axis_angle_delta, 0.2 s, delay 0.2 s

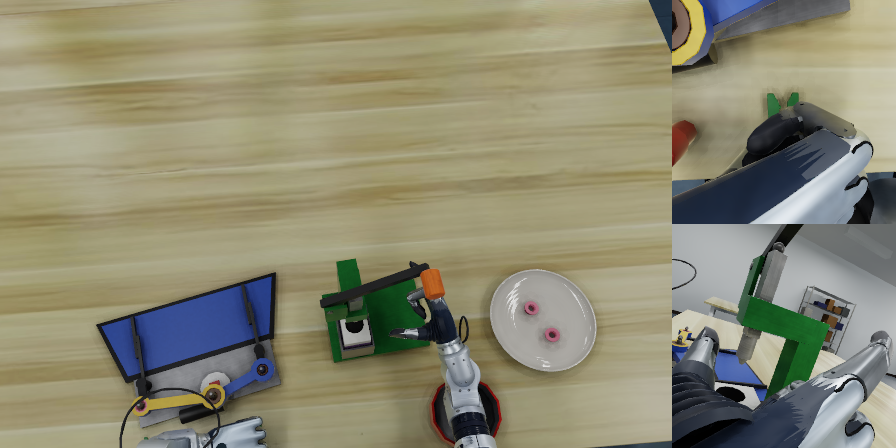R 335 -50 172, 18 94 28, 90 -27 34, 92, tips 24 40 136, 26 154 125, -1 78 86, -15 79 84, -29 84 78. L 139 205 21, 10 -7 -99, 3 -100 7, 13, tips -3 86 129, -7 113 131, 4 82 83, 18 84 81, 32 88 73. Camera 71 45 1030, 43 0 -90, -5 -100 -2

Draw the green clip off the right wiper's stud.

right rotation: 0.37 -0.28 -0.89 0.1
left position: -0.1 0.0 -0.1; rotation: 0.08 0.98 0.17 0.6; gripper: 3.7; thumb: -0.2 -0.9 0.4; index: -0.2 0.9 0.2
